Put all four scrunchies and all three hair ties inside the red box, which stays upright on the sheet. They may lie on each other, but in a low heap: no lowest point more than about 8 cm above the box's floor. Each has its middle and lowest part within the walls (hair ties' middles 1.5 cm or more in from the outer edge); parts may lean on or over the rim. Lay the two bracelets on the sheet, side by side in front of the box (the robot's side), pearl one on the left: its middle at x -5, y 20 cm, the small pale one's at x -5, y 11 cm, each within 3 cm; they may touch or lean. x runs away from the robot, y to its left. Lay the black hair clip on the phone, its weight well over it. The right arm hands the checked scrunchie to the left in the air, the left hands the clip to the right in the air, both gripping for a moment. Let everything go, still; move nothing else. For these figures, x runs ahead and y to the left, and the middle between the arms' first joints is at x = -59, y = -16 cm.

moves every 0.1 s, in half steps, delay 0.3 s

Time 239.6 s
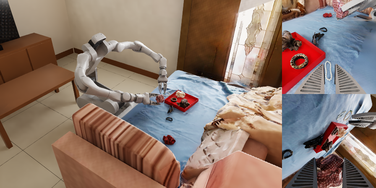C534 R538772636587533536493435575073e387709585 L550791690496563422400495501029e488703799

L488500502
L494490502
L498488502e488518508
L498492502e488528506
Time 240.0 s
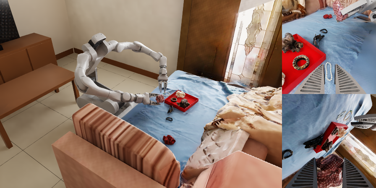C534 R538772636587533536493435575073e387709585 L550788690496563422400495501029e486704801

L488508498
L490508498
L496502498
hold
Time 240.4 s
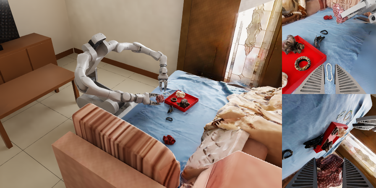C534 R538772635587533536493435575073e387709585 L550786691496563422400495501029e485705802

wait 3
L495486476504498504509
L493472454506496510509
L496446426508494512511
L497430408510494514508e548518444
L499418396512494514510e560516426
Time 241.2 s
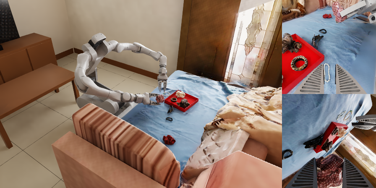C534 R538772635587533536493435575073e387709585 L548786688494565424400492500034e486706800

L494416390511494516507
L498410390509494516510
L501410392509494516508
L499412394510494514510
